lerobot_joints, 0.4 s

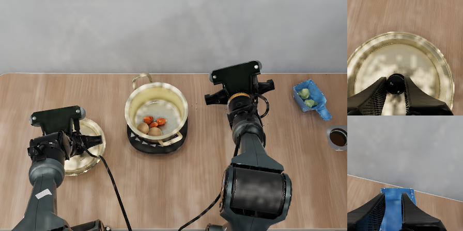R joints -10 89 -39 -29 -11 9, 403 -196 115, 82 -1 -58, 15 -96 23, 19. L joints 13 70 -29 1 29 4, 239 220 78, 46 9 -88, 20 -98 0, 22. Camera -120 -42 976, 44 1 -90, 1 -100 0
{"right_j1.pos": -9.6, "right_j2.pos": 89.4, "right_j3.pos": -39.2, "right_j4.pos": -28.8, "right_j5.pos": -10.8, "right_j6.pos": 8.6, "right_grip.pos": 19, "left_j1.pos": 13.0, "left_j2.pos": 70.4, "left_j3.pos": -28.8, "left_j4.pos": 0.7, "left_j5.pos": 29.4, "left_j6.pos": 4.0, "left_grip.pos": 22}

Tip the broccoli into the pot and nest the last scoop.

{"right_j1.pos": -12.8, "right_j2.pos": 89.4, "right_j3.pos": -50.1, "right_j4.pos": 4.8, "right_j5.pos": 10.5, "right_j6.pos": -27.8, "right_grip.pos": 27, "left_j1.pos": 13.0, "left_j2.pos": 70.4, "left_j3.pos": -28.8, "left_j4.pos": 0.7, "left_j5.pos": 29.4, "left_j6.pos": 4.0, "left_grip.pos": 0}
